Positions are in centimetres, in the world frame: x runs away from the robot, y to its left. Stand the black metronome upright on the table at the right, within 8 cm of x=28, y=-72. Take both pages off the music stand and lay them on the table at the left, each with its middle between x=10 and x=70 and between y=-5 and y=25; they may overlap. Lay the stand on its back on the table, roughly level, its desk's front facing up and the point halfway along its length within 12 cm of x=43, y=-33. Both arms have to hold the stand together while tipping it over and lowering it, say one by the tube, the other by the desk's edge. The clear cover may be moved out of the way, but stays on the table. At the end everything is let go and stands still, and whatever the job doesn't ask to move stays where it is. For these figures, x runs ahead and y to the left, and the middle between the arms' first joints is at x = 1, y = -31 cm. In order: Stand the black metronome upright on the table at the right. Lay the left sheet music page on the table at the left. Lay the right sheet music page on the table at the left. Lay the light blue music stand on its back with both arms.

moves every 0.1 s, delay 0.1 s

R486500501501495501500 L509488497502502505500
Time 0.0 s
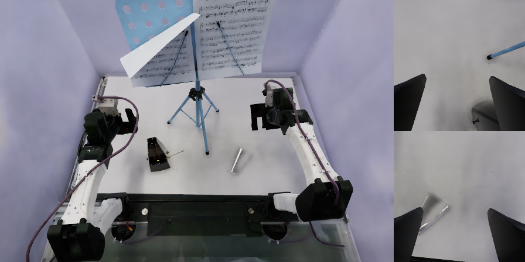C560 R568696371493577563599499512091 L427685372513533593599489490091

R471500501502490502500 L518476495505504509500
R458499502503485503500 L526464492507506514500
R465499503503487502500 L517462495509504512500
R465499503504487503500 L512455492511502512500
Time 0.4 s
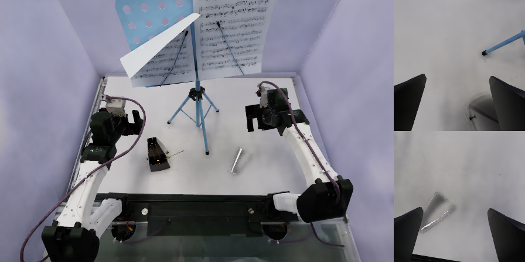C560 R560696370485577562597500522091 L436681370518533593598497482091

R464499503504487503500 L510457489510501512500
R456499502505484504500 L515453485510502514500
R462499502504486504500 L513457487510503512500
R462499501505486504500 L507457484510501512500
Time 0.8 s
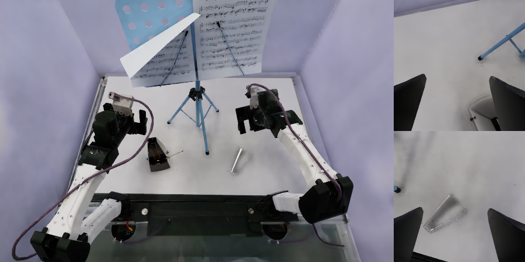C560 R551696370478576562595502532091 L441673367519528594597508478091

R461498499505486504500 L504459481510500512500
R454498496505483504500 L507454477511501513500
R461497497504486504500 L506458480510501510500
R462497496504486504500 L499458479510500510500
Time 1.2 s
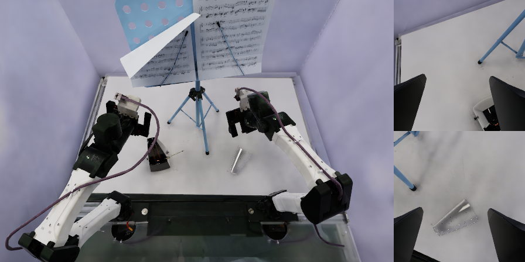C560 R540696368467573560589504545091 L446663361522522595594520474091

R461497494504485504500 L496459478510499510500
R455497490505483504500 L498455473511501511500
R461498492504485504500 L498460477510501509500
R461498489504485504500 L492459478510500509500
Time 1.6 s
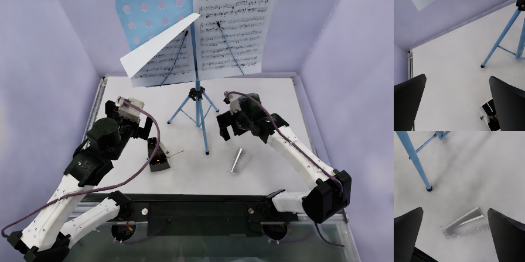C560 R530695365458571556583505556091 L448653355525516596591531472091

R459497487504484505500 L490460479510499510500
R453497483505482505500 L492456475511501511500
R450496480504480506500 L492452475512502512500
R451496480504479506500 L488452477512502513500
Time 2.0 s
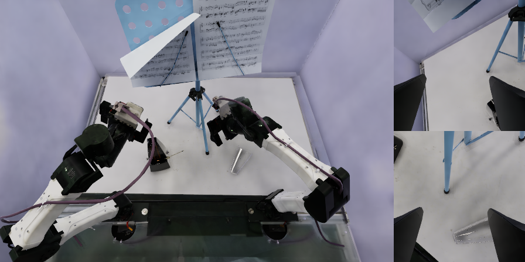C560 R519695360448569550573506568091 L449642348528509595586541471091

R455496482504481506500 L485455481512500512500
R454495482504479506500 L487455483512501513492
R452493481504478506500 L490455485513502515492
R459493485504480506500 L491461489511501514494
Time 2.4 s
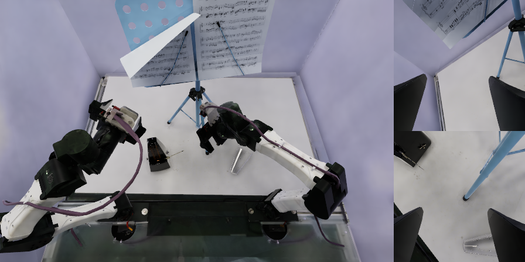C560 R505696352436567539558508581091 L448627341534499594579554472083

R458489487505479507500 L496459491511501515493
R456483491506478508500 L501459493512501517494
R458480493506480508500 L504463494510502515500
R457481495506478509500 L504461494512501516493
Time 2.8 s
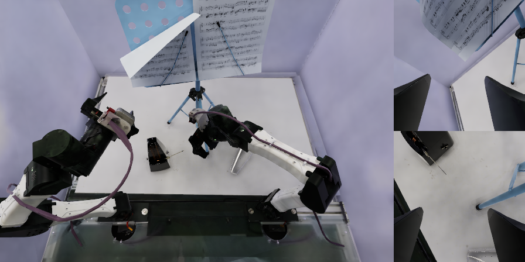C560 R497698348430566528545509589091 L448617338539494592571565474077

R459483497506477509500 L503456493513501516494
R462484498506478509500 L504456492513502514495
R461486502506477509500 L504453491513502513493
R461486503506476510500 L503454490513502514493
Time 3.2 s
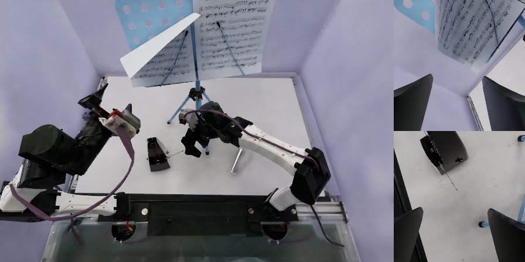C560 R488697348424563515527509596091 L452605335545490589558579480069

R463485505506478510500 L503457490513502513495
R465487507506477511500 L499470494509500509500
R469488508506478511500 L495483499506498506500
R470488509506479511500 L494490501503498502500
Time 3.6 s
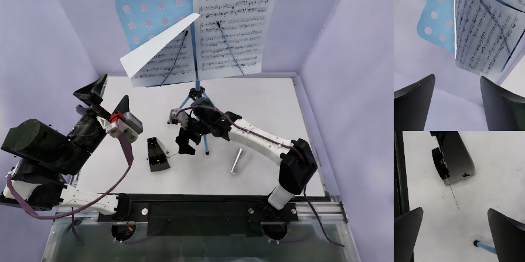C560 R480698349420559503510509599091 L454596333549487586548586486064

R478489507505484510500 L495492500
R481489505505486509500 L496493500
R483488504504487509500 L497493500
R483487506504488509500 L497494500
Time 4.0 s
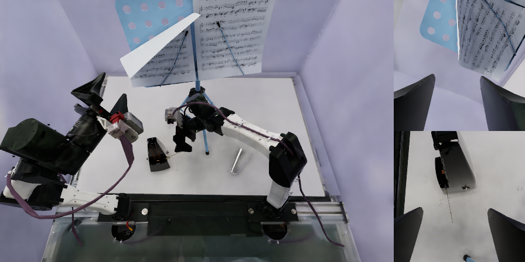C560 R475698351417556493496507600091 L453595333549486586546588488064

R484490506503489509500 L499496500
R486492505503489508500
R486491504503489508500
R485490505503489508500
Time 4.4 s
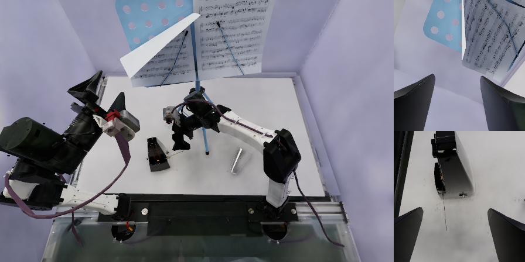C560 R471699353416552488489505599091 L452594333548485586548587488064

R489489503503492507500
R492490501502494506500
R495490499501495505500
R495490499501496505500
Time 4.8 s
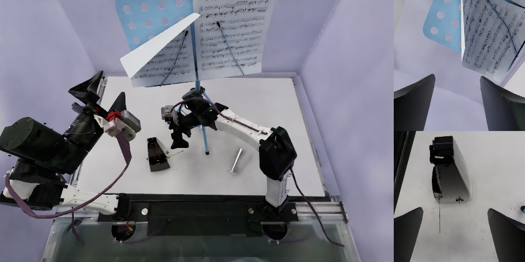C560 R469699354415550484484503599091 L453594333548485586548587488064

R495491499501496504500
R495491500501497504500
R496491500501497504500
R497494501501498503500
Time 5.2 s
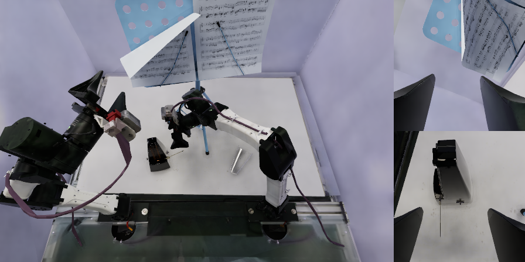C560 R469697354414548483482502598091 L453594333548485586548587488064

R498497501
R498499501
hold
hold
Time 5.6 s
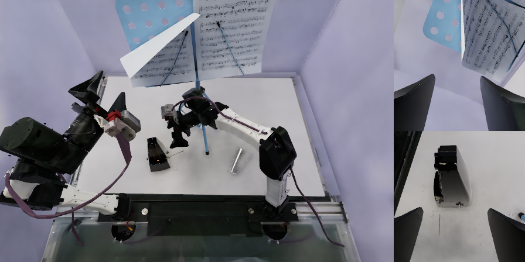C560 R468696354413547482480501598091 L453594333548485586548587488064

hold
hold
R489505496500499500500 L507499508
R478511492500497499500 L515499517500499500500
R469516490500497499500 L521500524499499501492
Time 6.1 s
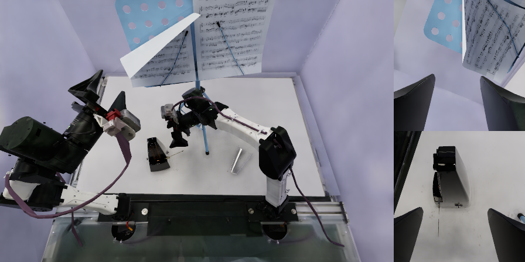C560 R467696354413546482480501598091 L452593334547484587549587490064

R466518485499496499500 L531504522499504502492
R470516485 L533506518498507502494
R481509493 L524505510498507501500
R485505497500503499490 L514501507499506499487
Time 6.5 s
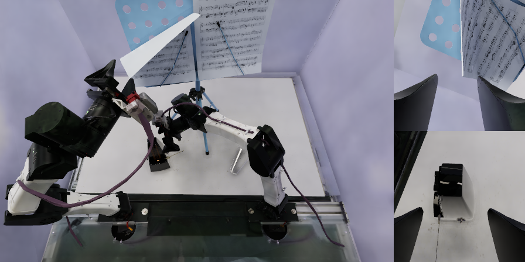C560 R458702350415546476474502596091 L459593342544486589546588491056

R486504499501503499490 L508500506499504498487
R485506497501503499493 L502497507499502497491
R486508495 L503498506499501498500
R488508495499502498500 L505500506
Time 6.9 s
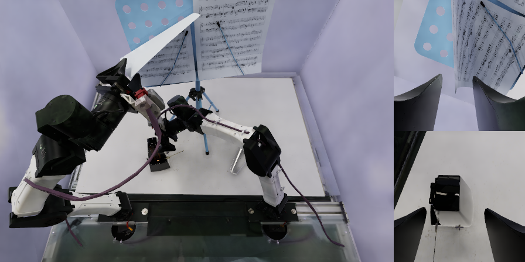C560 R454703350414546477474500596082 L462593345547486587546588490043

R491506497499503498500 L505502505
R491506498499503498500 L503501506499501499493
R491505497500503498500 L501500505499501498493
R490505496 L500500505499500498495
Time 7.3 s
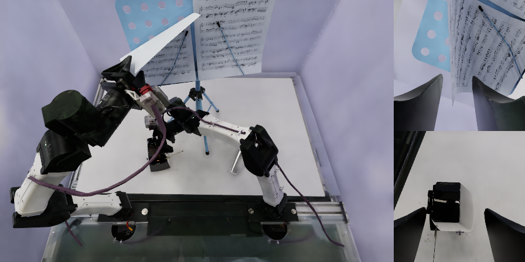C560 R452705350414546477474501597082 L464593347548487587545588489039

R492505496 L501500503
R494503498
R497502499
R497502499 L497499500
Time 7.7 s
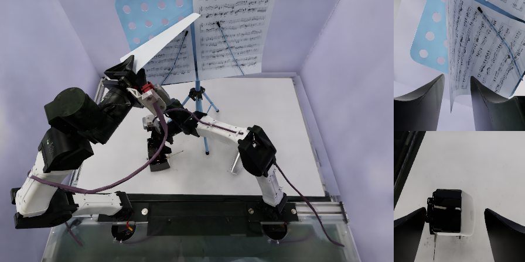C560 R450706349414546477474500597082 L465593348549487586545589488036

R498502498 L496499500
R498502498 L497499500
R498502498 L498500500
R499502498
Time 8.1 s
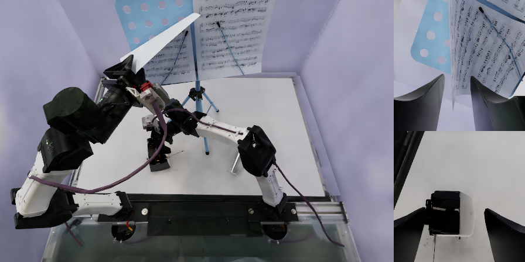C560 R450706349414547478475501597082 L465593348548486587546588488036

hold
hold
hold
hold
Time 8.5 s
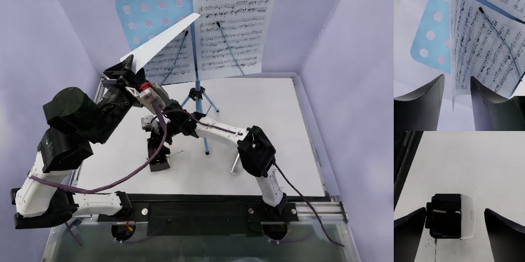C560 R450706349415547479476501597082 L465593348548486587547587488036

hold
R501500500500499500460 L499501500500500500464
R501500500500499500460 L499501500500500500464
R501500500500499500460 L499501500500500500478
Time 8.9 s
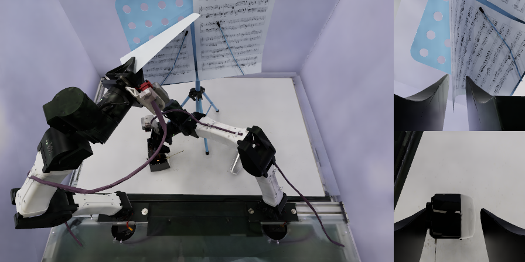C560 R450706349415547479476501597058 L465593348548486587547587488012

R501500500500500500460
R501500500500500500460
R501501500500500500460
R501494500 L486499499
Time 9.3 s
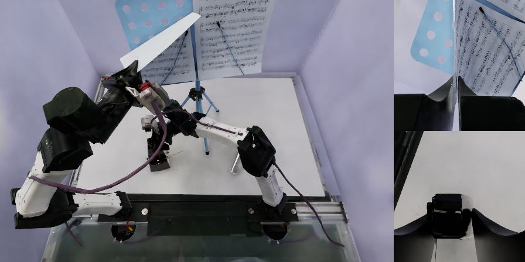C560 R450706349415547479476501597046 L465593348548486587547587488002

R501488500 L473498499500499500499
R501483500 L461496497503497499499
R501479500 L458494492505498499499
R499476500 L465495490506500499499
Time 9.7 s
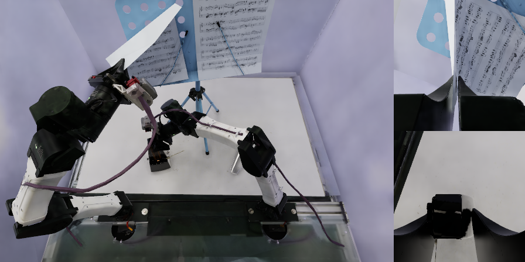C560 R450706348415549478476502597046 L454592349541485590549587492002

R498471501 L470498495506501499499
R496465502501499504490 L475500501506501499499
R495465502502499506490 L489501504504503499499
R494461502503499507490 L493499504507504499499
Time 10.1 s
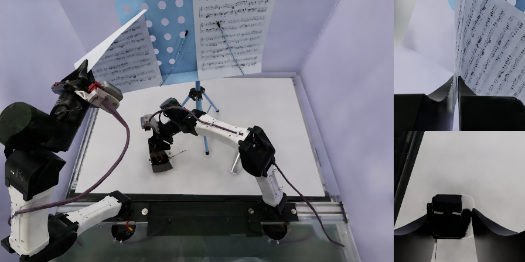C560 R451705348417552478477505597046 L435589346529476593552585505002

R494459502503499507490 L491495501510505498499
R495461502503499507490 L477493498513498498499
R494463503503499507490 L477488495515498498499
R494470502503499507490 L490485493516503499499
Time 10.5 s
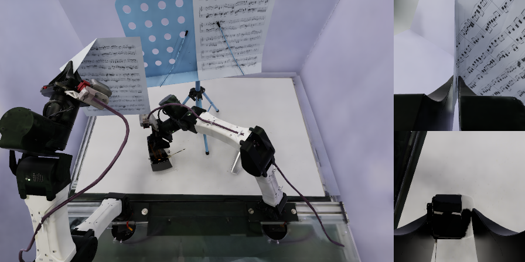C560 R451701348417552478477505597046 L424592347519471594553584515002

R495474501503499506490 L495484494515504500499
R495474502503499507490 L495488500512503500499
R494473502503499507490 L496491502509503500499
R494474502503499507490 L496492502508502500499
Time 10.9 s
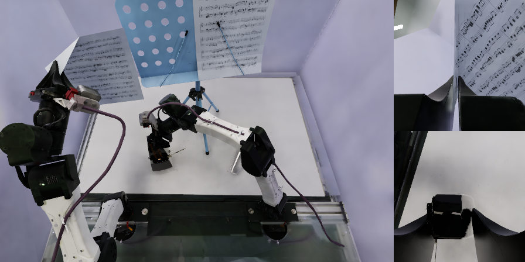C560 R451700348417552478477505597046 L419589345515459590553580528002

R495477501503499506490 L496493501507502500499
R497484500501499505490 L496495501506502500499
R499489499501499504490 L494497502505500499499
R499490498500499503490 L494498502504500499499
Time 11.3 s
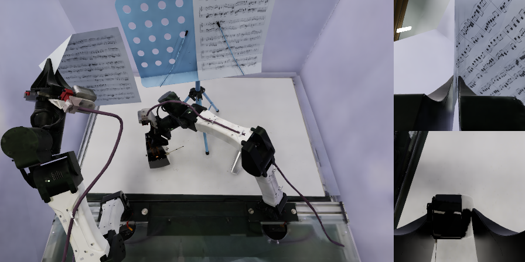C560 R450696349416550479477503597046 L417587344514453587553578533002

R500491498501499503490 L496499502504500499499
R500492499 L496500503
R500493499 L498501504
R501494499 L498502504
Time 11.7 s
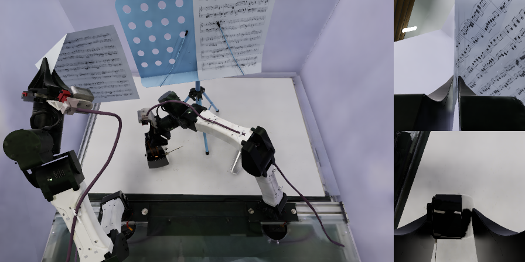C560 R449696349415548478476502597046 L416586344513450585553576537002

R502495499 L498503505
R502498499 L498504505
R501502500 L498504505
R501506500 L499503504
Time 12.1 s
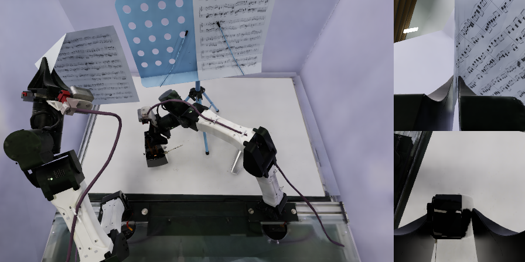C560 R449692349414546479476500597046 L416586344513449585553576537002

R501508500 L499502504
R501508500 L499502503
R501507500 L499501503
R500505501 L498501502
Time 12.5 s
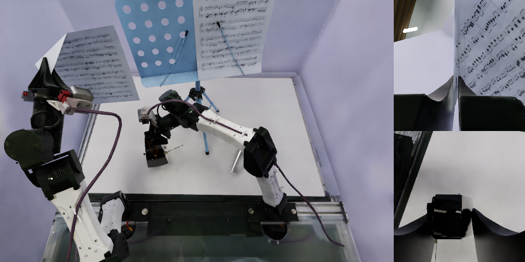C560 R450693349414547478476501597046 L415586344513449585554576537002

R500504501 L499501502
R500504501 L499501502
R500504501 L500500501
R500504501
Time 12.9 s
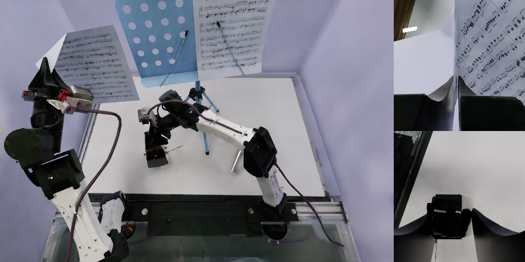C560 R450693348414547478476501597046 L415587345513449585554576537002

R500503501
R500504501
R500503501
R500503501
R500503501
R500503501
R500503500
R500503500
R500503500
R500503501
R510502498499505499490 L499509511498500501499
R520501495499509499490 L498519523496500501499
R530499492500514500490 L496529534494500501499
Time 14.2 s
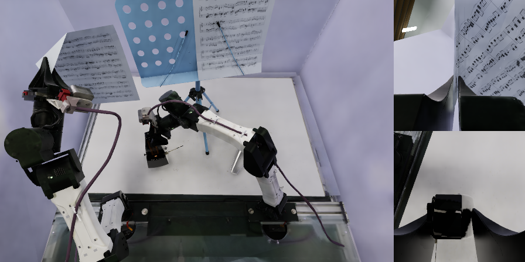C560 R451696348415548479477502597046 L415587346514450585554576536002

R525483494502513502490 L494526532494498501499
R522466498506515507490 L491525532495496502499
R520460502508516509490 L493523529496496503499
R527468499507518508490 L495526530497497503499
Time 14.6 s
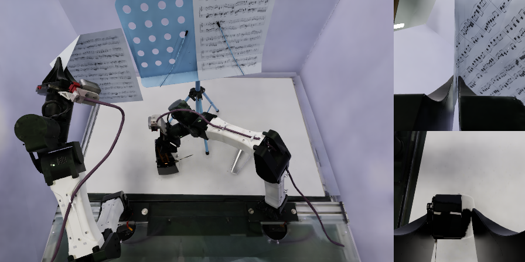C560 R460700344416552487488506599046 L414597356515457589555579529002

R522476499504516505490 L496519523498498503499
R522480500504517504490 L495517526498498503499
R522482501504518504490 L495516527499498503499
R528483497504519504490 L496519531498498504499
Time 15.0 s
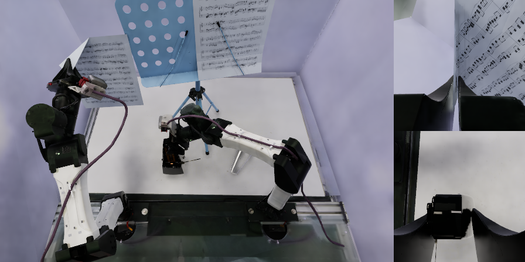C560 R470696342414551502504504600046 L412606367514464592553581524002

R523482497504516504490 L498515524499499503499
R521478497505516505490 L497515525499499503499
R521479498505517505490 L497517527499499503499
R527483497505519504490 L499517529500499504499
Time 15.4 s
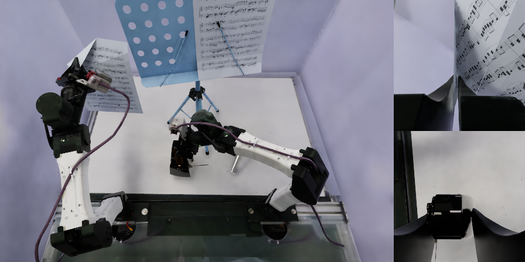C560 R478695340415552512516503599046 L411614377514470595553583518002

R522485498504516504490 L500513524500499503499
R523484500504517504490 L499515525499499503499
R525485501504519503490 L499515525500499503499
R531487499503521501490 L499517528500500504499
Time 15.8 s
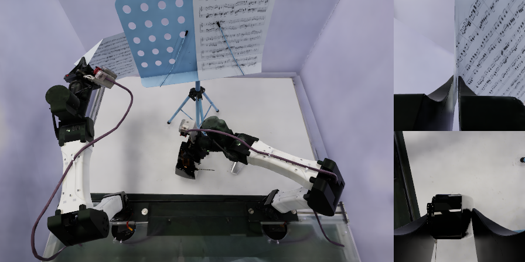C560 R486692338417550524529502596046 L410621386514476596552584514002

R525488500503517501490 L500515524500500504499
R528489504502518501490 L500517525499500503499
R532494507502519500490 L502516524500500504499
R539497507502521499490 L502518528500500504499
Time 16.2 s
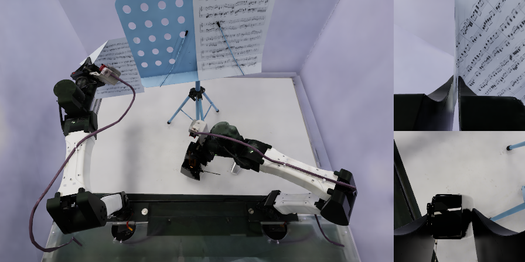C560 R494689336421549536542501591046 L409629395514481597551586510002

R533497507502518500490 L502515523500500503499
R534496509502519500490 L501517524500500503499
R536496513502520501490 L501516524500500503499
R542498515502522500490 L502518529500500504499
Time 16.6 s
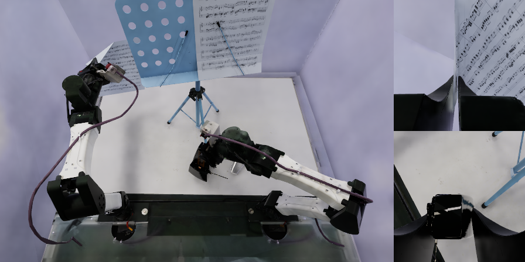C560 R504688336426549546553501585046 L408638404514486598549587505002

R537498514502519500490 L502514524501500503499
R539498515503520500490 L502511525501500503499
R540500515502520500490 L501504525503500504499
R546502516502522499490 L501504530503501504499
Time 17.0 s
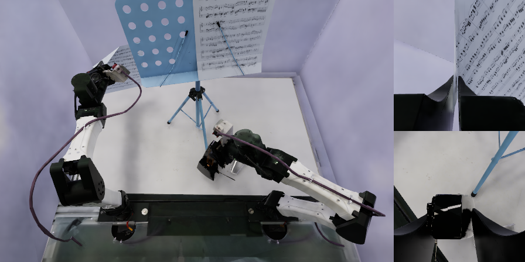C560 R514688337433548556565501576046 L408649413513493599549587499002

R539501515502519499490 L502498525504501504499
R539501514502520499490 L502497526504501504499
R540502513502520499490 L503495527504501504499
R546503514502522499490 L503496533504501504499
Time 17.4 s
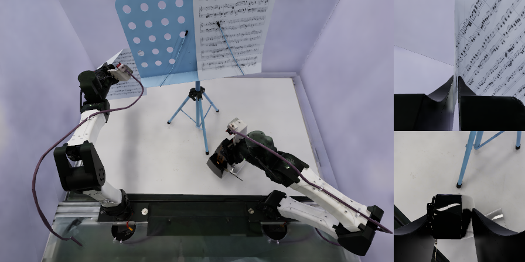C560 R525688340442548566575501566046 L407658422513499599548588494002

R540502513502519498490 L502496527504501503499
R541501516502519498490 L502501527503501503499
R542502518501519498490 L502500528503501503499
R547502520501520498490 L502499534503501504499
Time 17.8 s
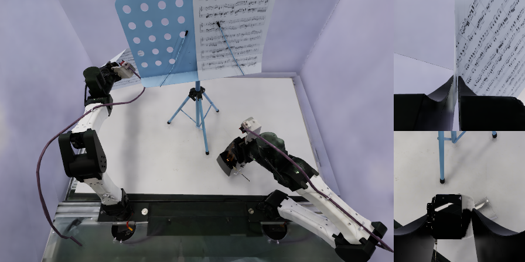C560 R537688342453547574585501553046 L406665431513503599547588491002

R539501517501516498490 L503497528504501503499
R536501516501513497490 L503501526502501503499
R535501517501512497490 L503503525501502503499
R540501520501514497490 L503503529501502504499
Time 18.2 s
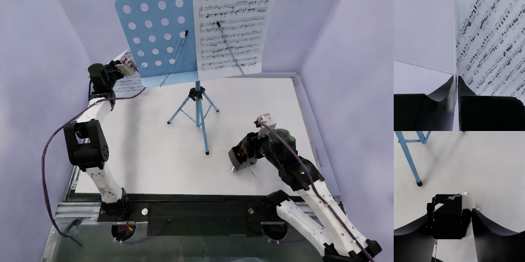C560 R550688347467548581593502536046 L405671440513506599546588489002

R534500518502512497490 L504502522501502503499
R533500516502511497490 L506510514499503503499
R534499515502510497490 L508512508498504503499
R540499517502512498490 L508512506498505504499
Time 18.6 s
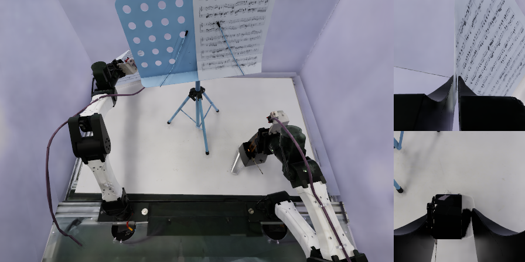C560 R563689351480548585598503521046 L404678446513510599544588486002

R535498516503511497490 L509509506499505503499
R535498515503510497490 L511512498498506503499
R535497515504509497490 L514515489497508503499
R543496517504511497490 L515520482496509503499
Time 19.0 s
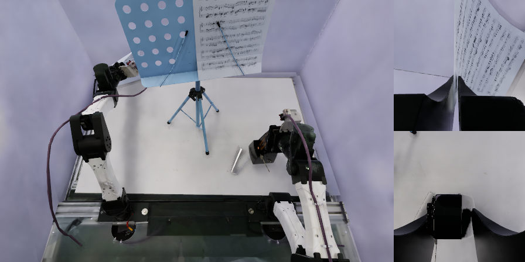C560 R573690353492550586600503508046 L404683447513514598543589482002

R539495516505510496490 L515515482497509503499
R537495518504509496490 L514503479499510503499
R538494519505509496490 L515494475501511504499
R544495521505511496490 L516496470501512504499
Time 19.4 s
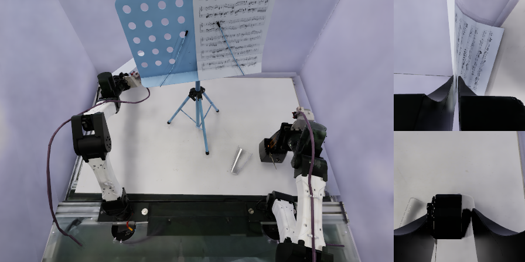C560 R586692356503551586600504494046 L407699441519526595541586468002

R538491519506510495490 L514488476503510503499
R534494518506508494490 L512490476503510503499
R531497516506507495490 L511494474502511503499
R535501516505508495490 L512501469500512504499
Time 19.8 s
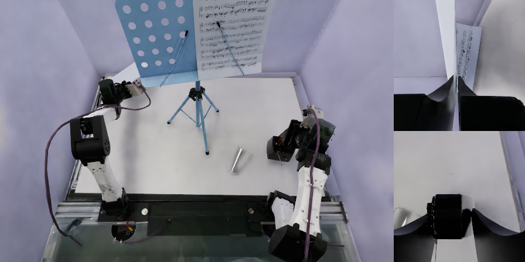C560 R595693358512551585599504484046 L410705434524532592537584461002

R534511513504507495490 L512504468499512504499
R527517510504505495490 L513506468499513504499
R520518508504502495490 L514509468498513503499
R516518508504501495490 L513512468497513503499
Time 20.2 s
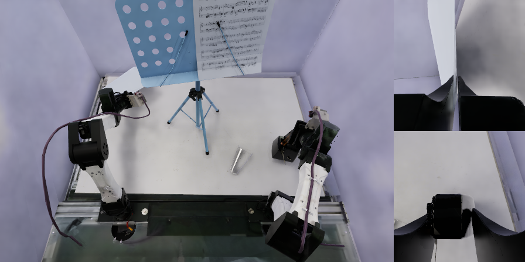C560 R603699359518552584597504477046 L412713424530539587532582453002

R514516509505500495490 L514514469497513503499
R513513510505500494490 L513511472498513502499
R511510509505500494490 L513512473498513502499
R510507509505500494490 L513510475498512501499
